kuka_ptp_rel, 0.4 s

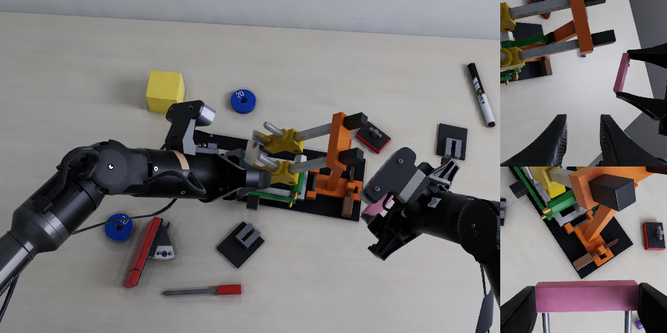R joints 12 74 -55 20 48 -54, 294 -182 207, 42 34 -84, 79 -59 15, 71. L joints -28 84 -65 -52 45 8, 283 10 271, 27 -76 -59, -26 -65 71, 25. Camera -1 -14 951, 40 4 -91, 10 -99 0

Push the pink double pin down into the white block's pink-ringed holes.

R: PTP_REL {A1 3.99, A2 -0.15, A3 -2.43, A4 7.87, A5 -0.83, A6 -13.49}
R: GRIP(30.3)
L: PTP_REL {A1 2.06, A2 4.94, A3 -7.23, A4 -1.11, A5 7.64, A6 0.29}
L: GRIP(25.6)
